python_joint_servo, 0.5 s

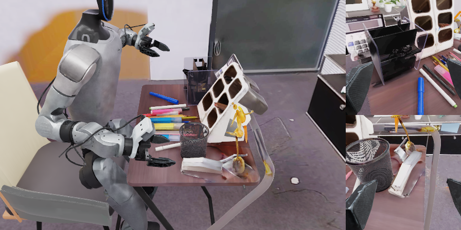R joints 25 -8 -22 -35 14 23 36, 233 -210 101, 92 27 -30, 26 -96 -6, 82. L joints 16 19 75 -37 -21 46 -84, 163 286 183, 90 -36 -23, -36 -93 7, 82. Camera 295 -835 654, -7 82 -57, 100 8 -1
right.servo_j([0.436, -0.143, -0.376, -0.604, 0.251, 0.401, 0.636])
right.gripper.move(0.082)
left.servo_j([0.288, 0.325, 1.301, -0.650, -0.364, 0.811, -1.461])
left.gripper.move(0.082)

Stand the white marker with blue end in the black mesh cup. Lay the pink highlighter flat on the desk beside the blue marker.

right.servo_j([0.407, -0.347, -0.390, -0.522, 0.261, 0.358, 0.838])
right.gripper.move(0.076)
left.servo_j([0.307, 0.348, 1.206, -0.555, -0.330, 0.527, -1.549])
left.gripper.move(0.081)
